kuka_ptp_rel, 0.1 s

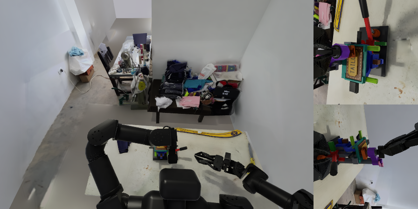R joints -34 -97 72 -125 -60 -24 27, 346 -170 169, 37 89 -28, 92 -39 -1, 8. L joints -124 32 -107 -127 -2 13 -80, 406 31 242, 39 6 -92, -15 99 1, 10. Camera -62 75 1182, 63 3 -77, 7 -100 1

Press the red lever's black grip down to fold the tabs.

R: GRIP(7.6)
L: PTP_REL {A1 0.70, A2 -3.40, A3 0.29, A4 3.24, A5 1.36, A6 4.56, A7 -1.35}
L: GRIP(0.0)
